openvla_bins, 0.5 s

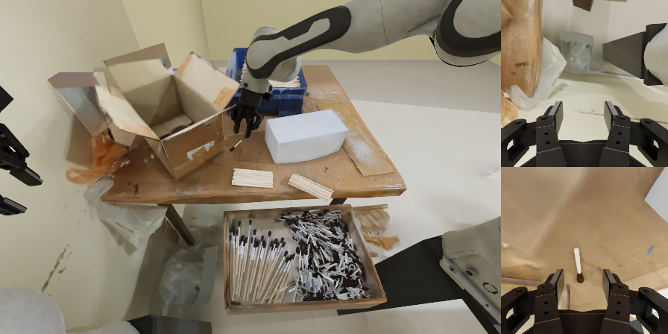R -32 -135 756, -26 84 47, 78 47 -41, 42. L -370 40 320, 0 63 78, 17 77 -62, 46. Camera 561, 0 -63 -78

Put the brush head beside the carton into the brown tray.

125 137 133 127 128 129 125 128 128 128 128 128 128 138
